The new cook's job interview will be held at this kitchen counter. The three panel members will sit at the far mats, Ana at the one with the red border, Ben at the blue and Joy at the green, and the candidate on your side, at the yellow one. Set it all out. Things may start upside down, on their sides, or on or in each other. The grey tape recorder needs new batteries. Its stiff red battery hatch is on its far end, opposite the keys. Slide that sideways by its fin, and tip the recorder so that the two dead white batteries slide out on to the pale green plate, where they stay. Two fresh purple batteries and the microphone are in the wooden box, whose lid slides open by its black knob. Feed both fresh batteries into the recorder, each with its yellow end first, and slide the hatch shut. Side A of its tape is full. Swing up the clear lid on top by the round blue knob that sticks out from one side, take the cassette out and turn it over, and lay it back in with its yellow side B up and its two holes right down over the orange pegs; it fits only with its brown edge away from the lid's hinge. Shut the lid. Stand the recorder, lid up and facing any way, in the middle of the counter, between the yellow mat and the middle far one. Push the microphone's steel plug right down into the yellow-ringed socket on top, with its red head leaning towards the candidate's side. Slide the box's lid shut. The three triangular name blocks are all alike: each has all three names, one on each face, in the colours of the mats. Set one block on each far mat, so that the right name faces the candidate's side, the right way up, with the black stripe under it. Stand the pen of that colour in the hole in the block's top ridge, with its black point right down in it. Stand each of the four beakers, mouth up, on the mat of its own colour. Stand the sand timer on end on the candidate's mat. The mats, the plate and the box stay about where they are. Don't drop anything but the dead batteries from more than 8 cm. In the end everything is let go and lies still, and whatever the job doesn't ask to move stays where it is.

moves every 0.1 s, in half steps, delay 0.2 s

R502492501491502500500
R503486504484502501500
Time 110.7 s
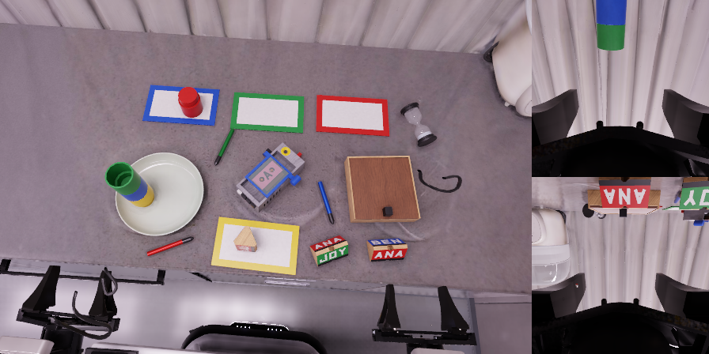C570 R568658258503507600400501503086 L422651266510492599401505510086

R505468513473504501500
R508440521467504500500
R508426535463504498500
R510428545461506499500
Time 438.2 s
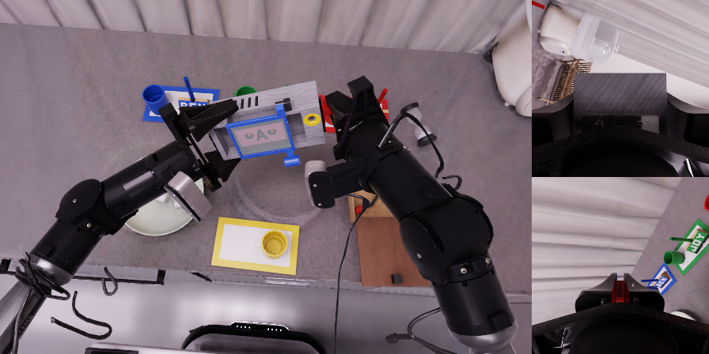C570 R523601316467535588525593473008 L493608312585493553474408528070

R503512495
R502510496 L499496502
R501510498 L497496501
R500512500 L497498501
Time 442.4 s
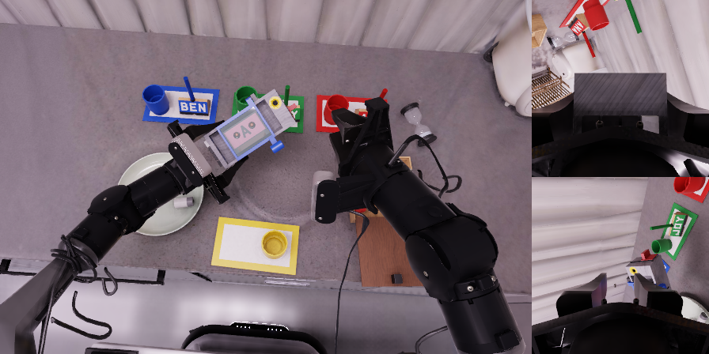C570 R526608311468542585505590457033 L487644323573522565444465575070

R490538502484510528500 L538592476484516515490
R489544504482512529500 L539598474480514515490
R491538505485510526500 L539584470488516516490
R489542504483512527500 L539588470486518516490
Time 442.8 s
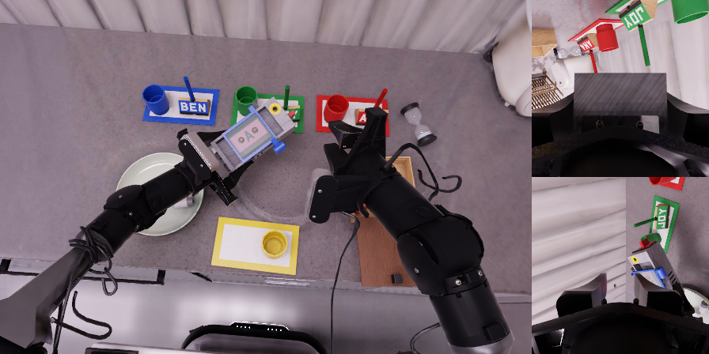C570 R526616311468548582491584447033 L489656324571531563439482577070

R489552504479514530500 L539592470484518515490
R491544505484512525500 L537576469490520515490
R489552504480512528500 L537574469493520514490
R487558505478514532500 L535568468497522516490
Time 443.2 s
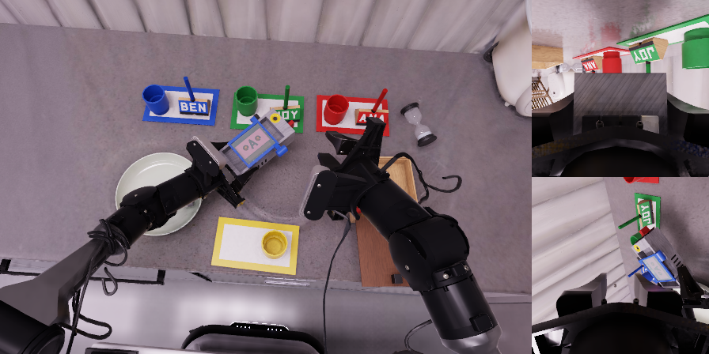C570 R525624310467552579475576440033 L490668324569540560435499576070

R487568505474518536505 L535558468501524516490
R488574503470522539505 L533548467505526518490
R489576504470522539500 L531526466512528517490
R489574504470522539500 L529512467518530518490
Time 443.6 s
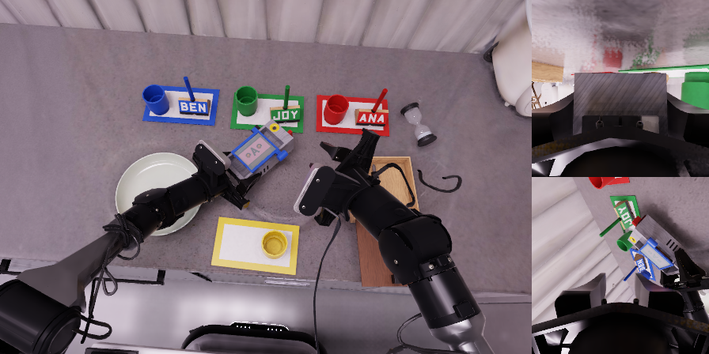C570 R524634310466557575459562433036 L491678324568547557432510573070

R489574504471524537500 L529504467520532518490
R488574503469524536500 L530504465523532517490
R486572502469526536505 L529512467523532517490
R486568502470524535505 L531520468525532518490
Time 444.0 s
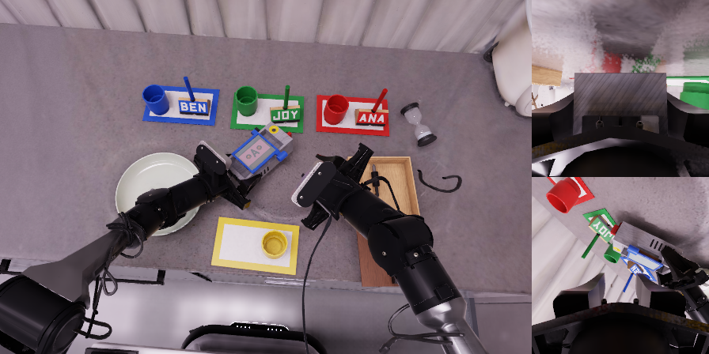C570 R523647310464562569440541431037 L491680324567548556431513571070

R489546499479518525500 L528520469524530516490
R491540500481514522500 L524522469520528514490
R491536500482514520500 L522524468516526514490
R491538500482514518500 L523522466514526513490
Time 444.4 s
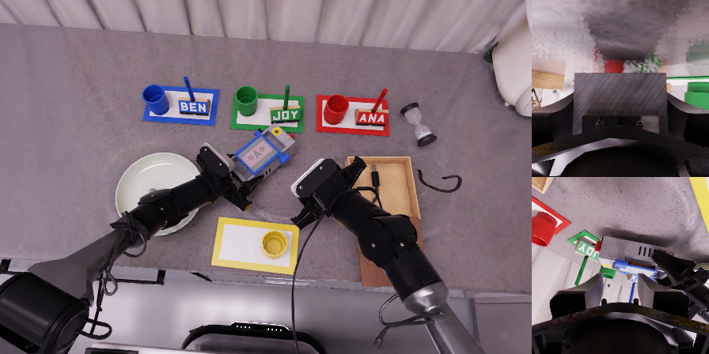C570 R521657310462566564427522435042 L493682324568548556433509574070

R492530498486510516500 L521520466514526513490
R492524498488508512500 L521516466516526512490
R491520500489506510500 L523512466516526512490
R493520501489506510500 L524510467516528512490
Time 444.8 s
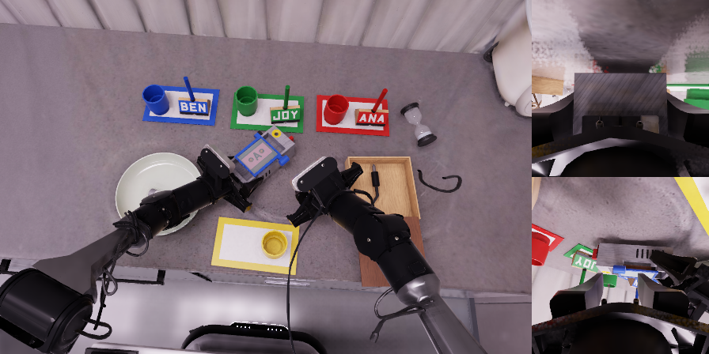C570 R520663311461568562421511439042 L492684324567549556433509573070

R491518500490506511500 L524508467516528512490
R492512498493504510500 L524506467516528512490
R494510499492504507500 L524508467516528512490
R495514497493504506500 L524512467516528512490
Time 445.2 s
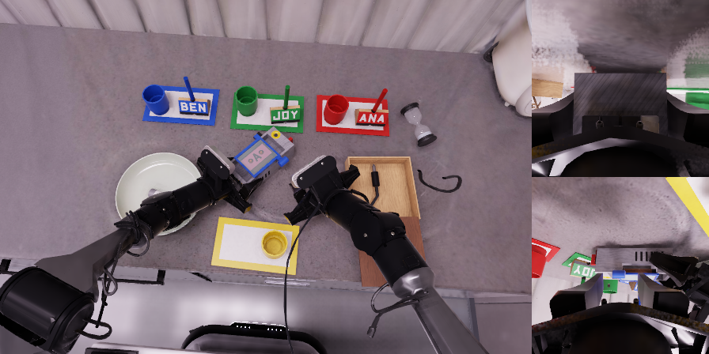C570 R520666311461570560419504442042 L492685324567549556432509573070

R495510497494502504500 L523510466516528512490
R495504496 L523508466516528512490
R496502494 L522508468516526512490
R496500494 L522508468516526512490
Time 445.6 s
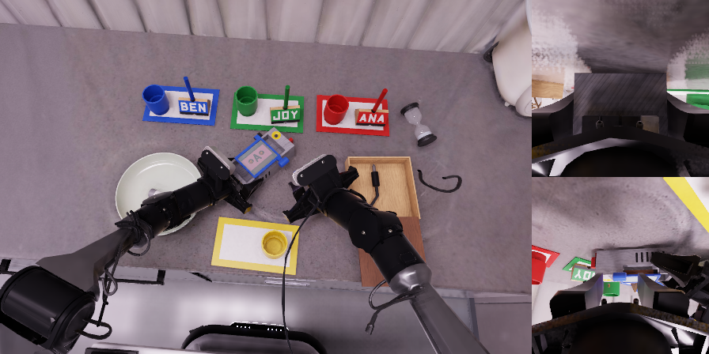C570 R520668312461570560417501444042 L492686324567549555433509573070

R496500494 L522508468516526512490
R496500494 L523508466516528512490
R495500496 L521506470515524511490
R495500496 L516506476511518510490
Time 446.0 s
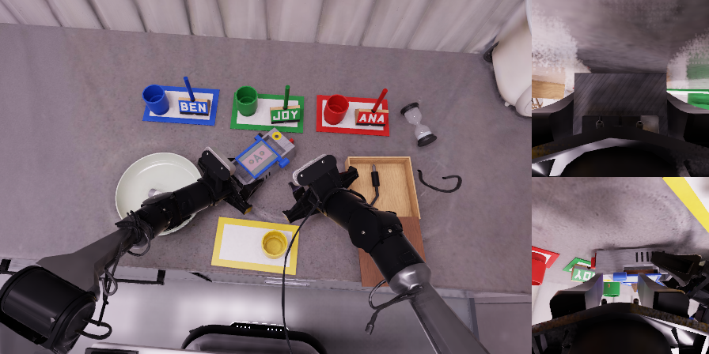C570 R520668312461570559417501444042 L493686323568549555434508575070

R496500494 L509504486508512506490
R497500496 L503502495503506504490
R497500496
L496500503
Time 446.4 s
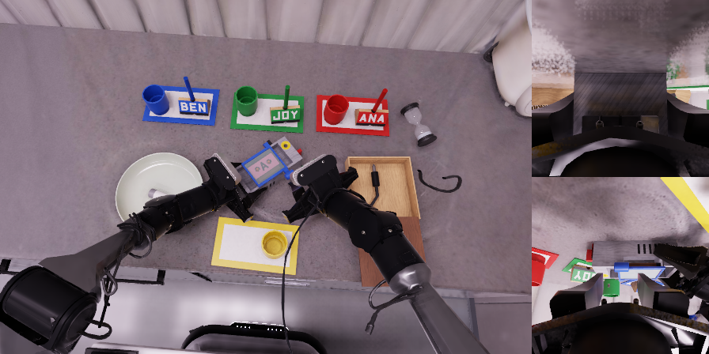C570 R519668312460570559417500444042 L495687320571548551441501581070

L496500505
L496500505
L496500505
L496500505
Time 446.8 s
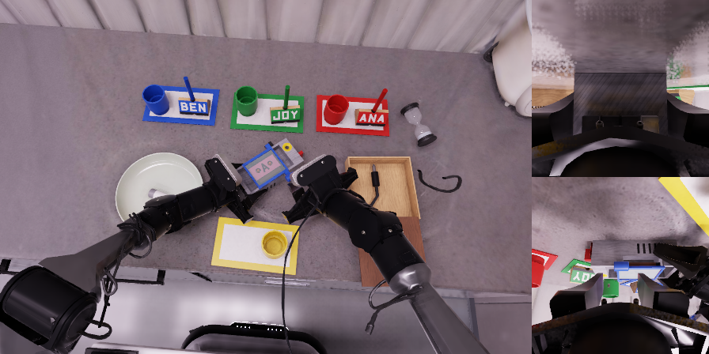C570 R519668311460571558417500444042 L496687319572548550443501582070

L496500503
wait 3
R493502506
R487506514502498501500
R482512518
R482518525
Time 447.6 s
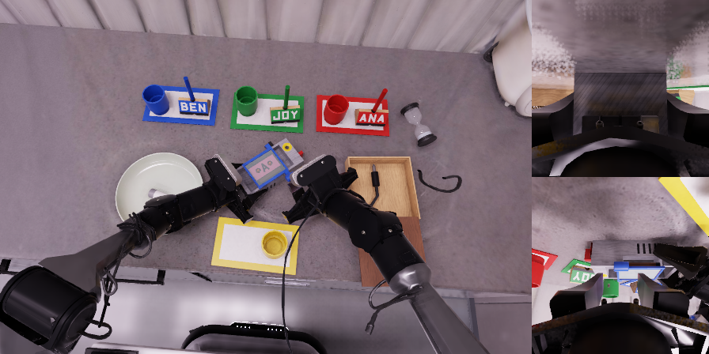C570 R519668311460571558417500444042 L496687319572549549443501582070

R483518527
R482518529
R484516530
R484516528
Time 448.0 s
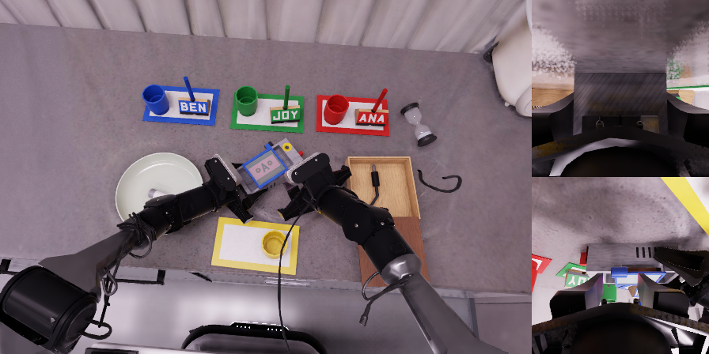C570 R517672314459571557418499443042 L496687319572549549443501582070

R488516525
R492516523502502501500
R494508517
R497500512
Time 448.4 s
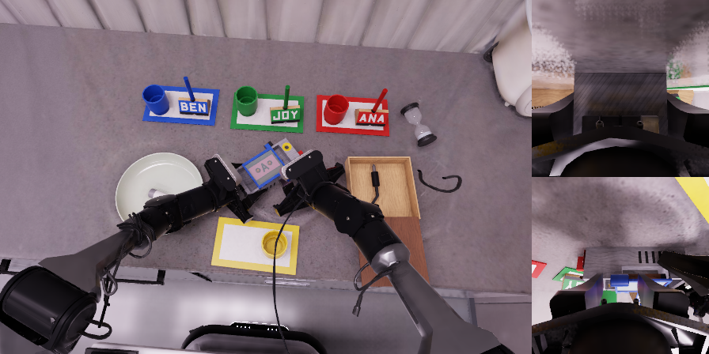C570 R515676317459571557418499443042 L496687319572549550443501582070

R496492509
R497490507
R497492507504500500460
R497492507504500500460
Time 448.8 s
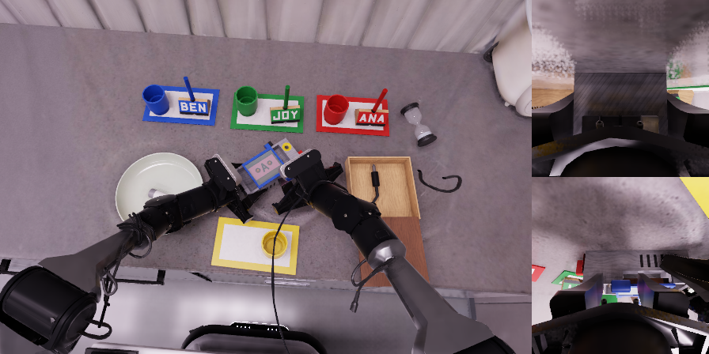C570 R515678318459572557418499443042 L496687319572549550443501582070

R497494505503500499472
R500494504503500499478
R500494504502502501479
R500496504502500501479
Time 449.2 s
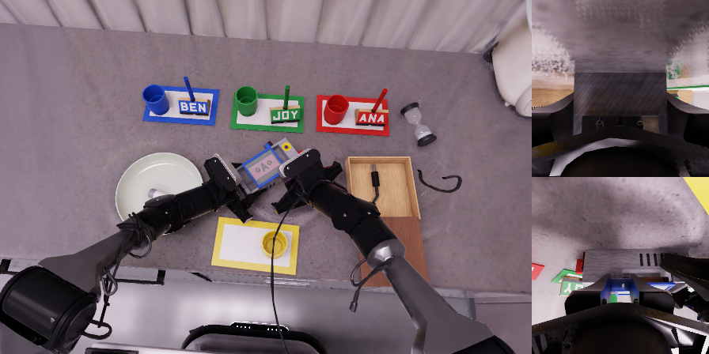C570 R514677318459571557418499443022 L495687320572549550443501582070

R498482504
R498466504497502501490
R494450508499502502490
R492438512
R488430516503502504490
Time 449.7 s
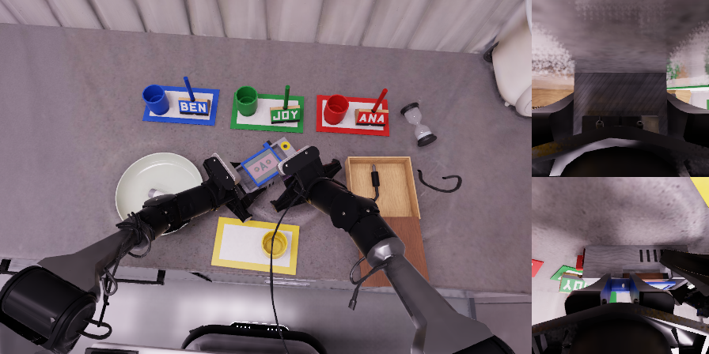C570 R513675319459572557418499443022 L495687320571549550442501582070

R487426523505502504490 L504500497
R484430530506504505490 L504500497
R481438531505502504490
R477450534504502502490
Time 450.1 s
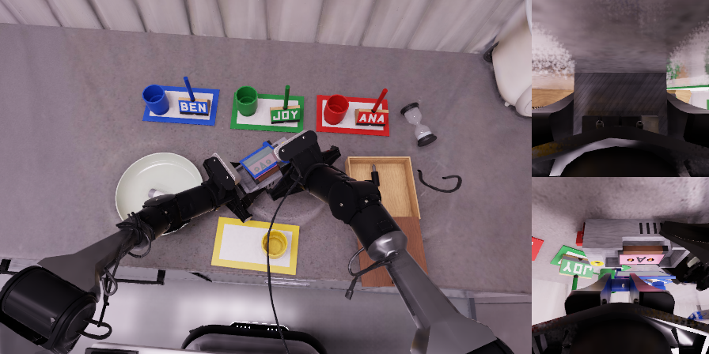C570 R511665323459570558418499443022 L495687320572549550442501582070

R476454537504500502490
R474458541505500503490
R472460544507502503490
R470464545507502503490
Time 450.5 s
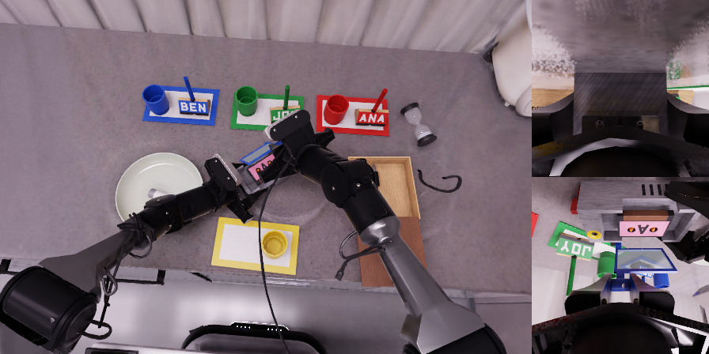C570 R507658329458569559418499443022 L496687319572549550443501582070

R469468547507502503490
R470474550507502503490
R470478550507502503490
R470484550506502505490
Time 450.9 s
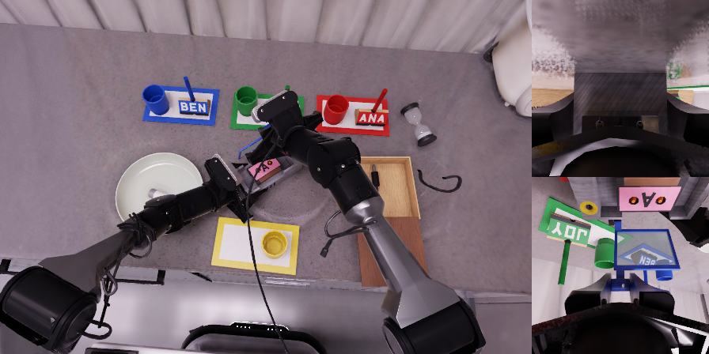C570 R501656337458568560418499443022 L496687319572549550443501582070

R473488547507502503490
R483486532507502503490
R486488524507502503490
R488488521507500503490
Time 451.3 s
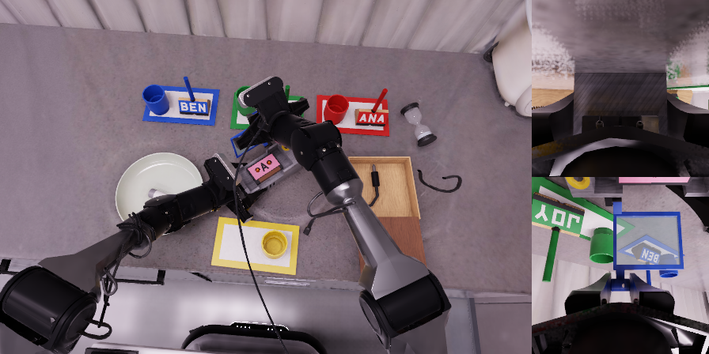C570 R495658346457566561418499443022 L495687320572549550443501582070

R490488522507500503490
R491486518505500503490
R494486513
R498486508
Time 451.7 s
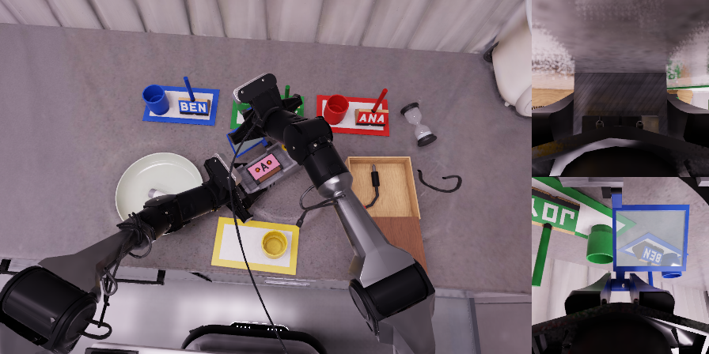C570 R492660350456565562418499443022 L495687320572549550442501582070

R499486506
R500486504
R500488504
R503486504
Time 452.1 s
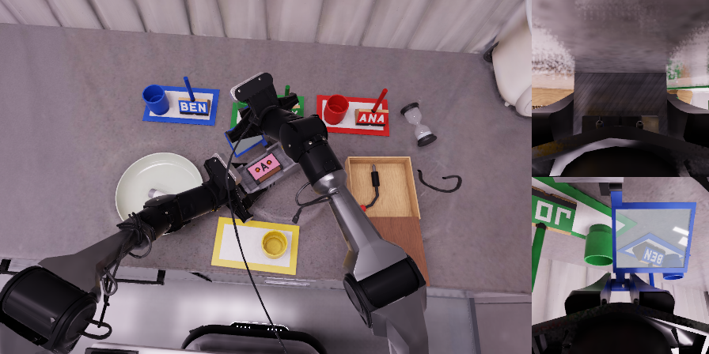C570 R491662352456565562418499443022 L495687320572549550442501582070

R504484502
R504482500
R505480498
R505480498
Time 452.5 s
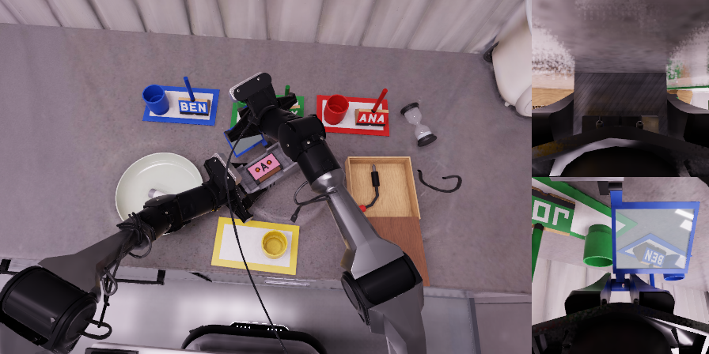C570 R490663352456565562418499443022 L495687320572549550442501582070

R505480498
R505480498
R505482498
R505484498
R504486497
R503486499
R502490501
R502492501
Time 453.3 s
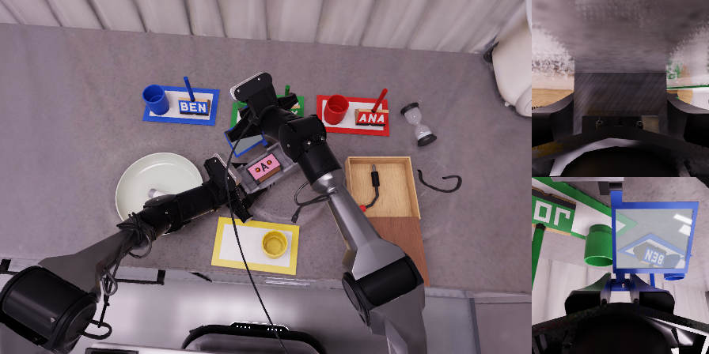C570 R491663352456565562418499443022 L495687320572549550443501582070

R502492501
R501492503
R499492502
R499494502
